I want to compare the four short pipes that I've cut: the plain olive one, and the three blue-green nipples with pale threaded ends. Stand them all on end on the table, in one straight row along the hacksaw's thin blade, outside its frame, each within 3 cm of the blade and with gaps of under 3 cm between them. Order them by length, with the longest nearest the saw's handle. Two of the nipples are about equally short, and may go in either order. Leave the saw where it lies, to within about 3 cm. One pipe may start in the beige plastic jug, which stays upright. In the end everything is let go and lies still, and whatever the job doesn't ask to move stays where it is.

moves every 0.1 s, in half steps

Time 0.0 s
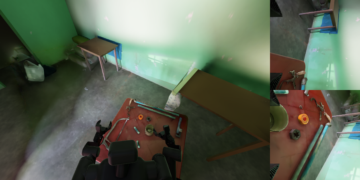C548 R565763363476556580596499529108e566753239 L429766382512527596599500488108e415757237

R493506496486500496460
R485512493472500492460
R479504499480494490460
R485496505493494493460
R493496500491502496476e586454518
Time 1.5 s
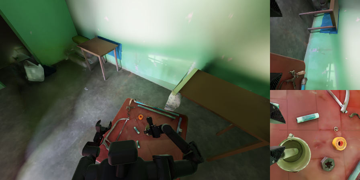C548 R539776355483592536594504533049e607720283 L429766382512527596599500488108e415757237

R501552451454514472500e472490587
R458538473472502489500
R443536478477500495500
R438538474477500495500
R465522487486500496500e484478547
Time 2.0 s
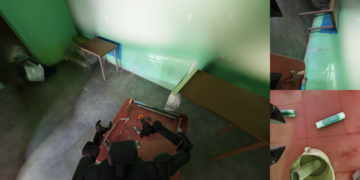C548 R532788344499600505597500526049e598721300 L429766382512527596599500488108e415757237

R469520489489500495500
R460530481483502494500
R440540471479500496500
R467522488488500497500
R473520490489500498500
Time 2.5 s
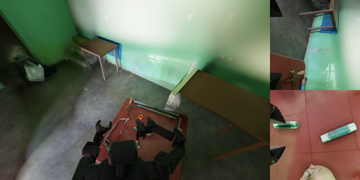C548 R522796340503600491597500525049e590722310 L429766382512527596599500488108e415757237

R471524486486502496500e470490535
R467526481486502496500e468488539
R478518493491500496500
R481514493492500497500
R485514493494500498500
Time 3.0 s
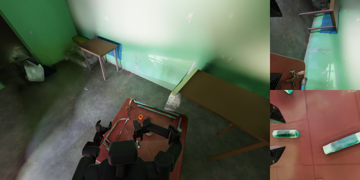C548 R515801337505598481597500523049e583721317 L429766382512527596599500488108e415757237

R490514493494502498500e488478523
R493514493494502498500e490470527
R499508502
R494508498497500498500
R492510495496500500500
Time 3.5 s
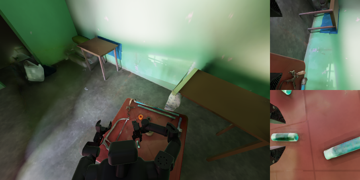C548 R514804335506597477598499522049e581718320 L429766382512527596599500488108e415757237

R493510496496500500500e489474521
R498506496e494472520
R506498506
hold
hold
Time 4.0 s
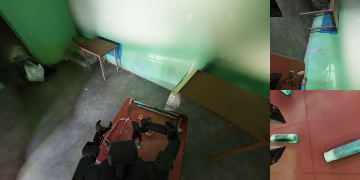C548 R513805335506597475598500522049e580715323 L429766382512527596599500488108e415757237

hold
R500502496
R501504491
R504504491
R507508490e503480507
R505512492e502478508
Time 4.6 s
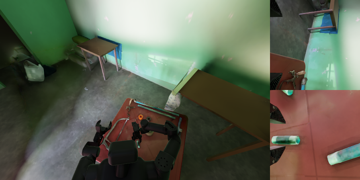C548 R513806332505597475598501522049e580714323 L429766382512527596599500488108e415757237

R508508498
R505508496
R503510495
R503512495
R503512495e498488506
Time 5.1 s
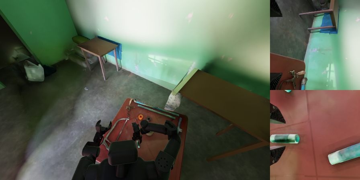C548 R514808332506597475597500522049e580713323 L429766382512527596599500488108e415757237

R503514495e497488508
R503510499
R501510498
R501512498
R500512496
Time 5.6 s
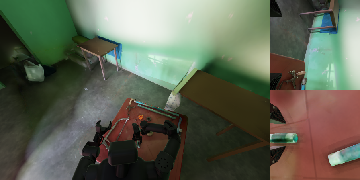C548 R514811331506597475598500522049e579712324 L429766382512527596599500488108e415757237

R500512496
R499512497
R499512497
R499512497e495496504
R501512498e495494504
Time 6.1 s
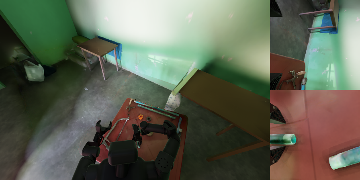C548 R514814330506597475598500522049e578713324 L429766382512527596599500488108e415757237

R502510504
R501510503
R500512500
R500500500
hold
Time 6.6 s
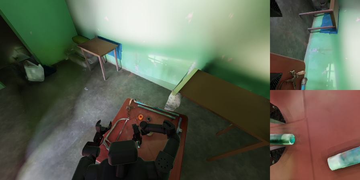C548 R514814331506597475597500522050e578712325 L429766382512527596599500488108e415757237

R501500498
hold
hold
hold
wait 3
R502496501500498500460
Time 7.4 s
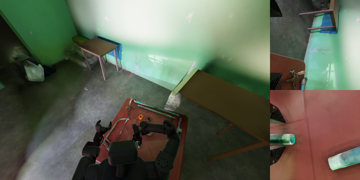C548 R514814331506597475597500522044e578712325 L429766382512527596599500488108e415757237

R502492501500498500460
R497494501499500502461
R497498498499500502479
R497480501500500500480
R496460502500500500480
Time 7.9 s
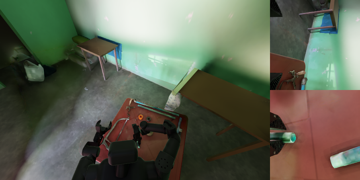C548 R515811330507596475597499523021e579711325 L429766382512527596599500488108e415757237

R487446516514498504490
R481442526526496507490
R478450526531494511490
R476462530536494511490
R472470529534496510490
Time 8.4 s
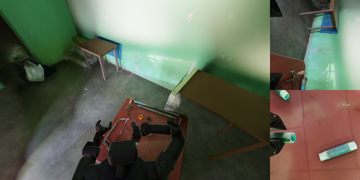C548 R511800337502600498597499526021e585706322 L429766382512527596599500488108e415757237

R466472530533494512490
R464478537533494512490
R463482538533494512490
R460486541533494512490
R458490542532494513490
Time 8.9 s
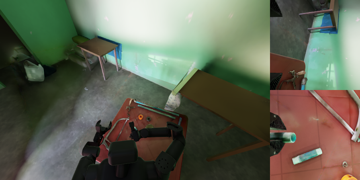C548 R501794350490594533595499531021e587708320 L429766382512527596599500488108e415757237

R455494540532494513490
R455496540530494512490
R454502537530494512490
R457506541533494512490
R458512535530494512490
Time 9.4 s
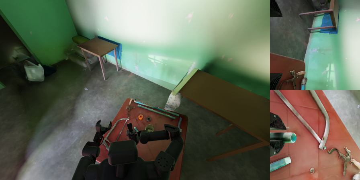C548 R490792364477576561593499535021e584715319 L429766382512527596599500488108e415757237

R461512534530494512490
R467516533530494512490
R469518530529494514490
R472522525529494514490
R475524520527494513490
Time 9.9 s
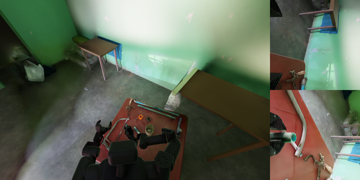C548 R482793373466553578592500540021e581724317 L429766382512527596599500488108e415757237

R487522506515498507490
R491520506515498507490e489538476
R485512512522496510490e485544471
R493522507516498508490
R491518506510498507490
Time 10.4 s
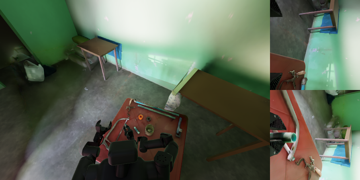C548 R479797376460534585590500543021e577733311 L429766382512527596599500488108e415757237

R493514507508500505490
R492512505508498505490
R491512503508498503490
R494512506508500503490
R492510505505500503490
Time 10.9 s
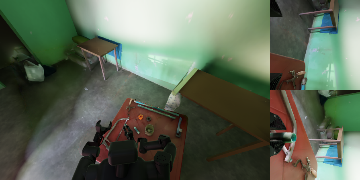C548 R478799378458526587590500544021e574738309 L429766382512527596599500488108e415757237

R496508502
R496500500
R496498500
R496498500
R496498500
R496498500
R496498500
hold
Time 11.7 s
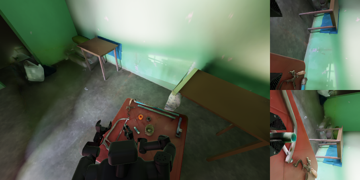C548 R478800378458526587590500544021e573738309 L429766382512527596599500488108e415757237

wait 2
R498504503
R497506508502498501490
R502510508
R505514503
R502510501
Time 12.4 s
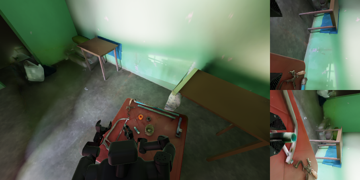C548 R477802379457525587590500544021e572739308 L429766382512527596599500488108e415757237

R500510500
R502510501
R502510501
R502510501
R500512500
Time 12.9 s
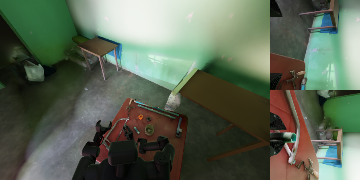C548 R477804379457525587590500545021e570741308 L429766382512527596599500488108e415757237

R502510501
R502510501
R502512501
R503512499
R500500500500500500490
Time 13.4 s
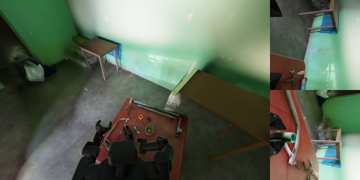C548 R477805380457524587590501545021e569742307 L429766382512527596599500488108e415757237

hold
hold
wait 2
R503502502500500500516
R503502502500500500516
R503502502500500500514
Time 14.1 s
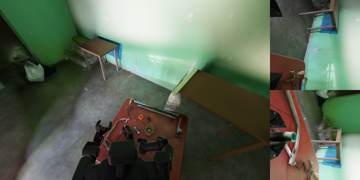C548 R477805380456524587589501545033e569742307 L429766382512527596599500488108e415757237

R502500501500500500506
hold
hold
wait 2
R508490484
R513482468498502499500
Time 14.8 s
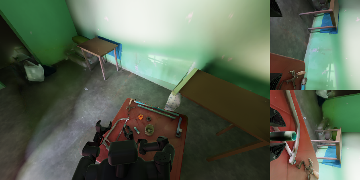C548 R478804378457524587590501544036e571741307 L429766382512527596599500488108e415757237

R515480458484506499500
R512478455470510502500
R509476460467512503500
R506478466467512503500
R503478469467512503500e523484498
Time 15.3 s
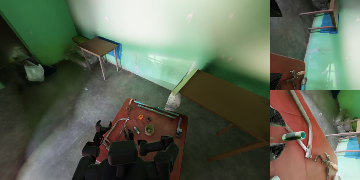C548 R482801367466548581594511533036e579735308 L429766382512527596599500488108e415757237

R503480469468512501500e519488496
R504484464467512503511
R501486462467512503511
R501484465468512501508
R497484465468512501500
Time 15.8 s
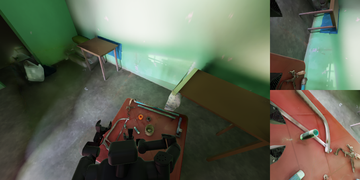C548 R484800356475572565597519516046e581732309 L429766382512527596599500488108e415757237

R499488464468512501500
R496488462467512503500
R494490461467512503500e494506498
R493490462469512504500e491508499
R494496461467514503500
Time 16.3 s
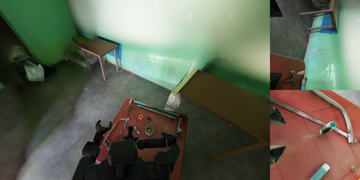C548 R485799345481589541598522497047e581732310 L429766382512527596599500488108e415757237

R494496461467514500500
R493496462467512503500
R494498465467512503500
R498502470467514500500
R495502471468514501500
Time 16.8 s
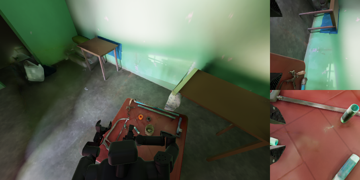C548 R485800335485598513596518479047e578732312 L429766382512527596599500488108e415757237

R496504473467514503500e493486519
R496504473466514502500e492482523
R498502484469512499500
R495504485469512499500
R496502495483508501500
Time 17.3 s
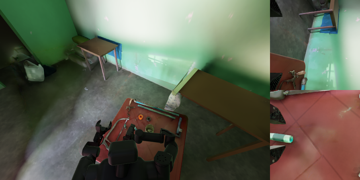C548 R485801328484598486593510464047e576730315 L429766382512527596599500488108e415757237

R494504494482508502500e495482518
R495506485473508501500e491482521
R503506502482506498500
R497506498487506499500
R494506494486506500500
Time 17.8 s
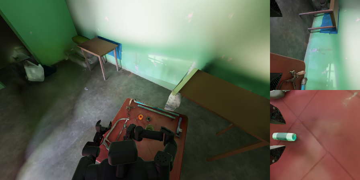C548 R485803326482594469590503456047e575729317 L429766382512527596599500488108e415757237

R494508491484506502500
R494508494486506500500
R495504497493502500500
R494500498
R496500500
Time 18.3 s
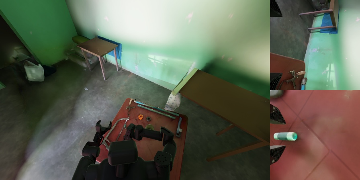C548 R484804325481591463589499454047e573730317 L429766382512527596599500488108e415757237

hold
hold
R497498498
hold
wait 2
R494506491
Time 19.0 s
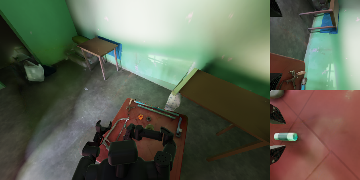C548 R484804324481591463589500454047e573730317 L429766382512527596599500488108e415757237

R489512481
R486524474
R487536475499502502500
R492536478
R498534482
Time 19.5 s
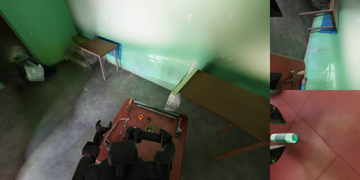C548 R481811320480591463588501453047e571733315 L429766382512527596599500488108e415757237

R497520491498500499460
R500508496498500499460
R501500498500500500464
R501500498500500500481
R503502499501500498481
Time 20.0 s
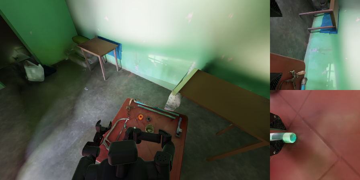C548 R480812319480591463588500453020e571734315 L429766382512527596599500488108e415757237

R503502499501500498481
R502480501
R502458504
R498446518512492496490
R497446527524486489490
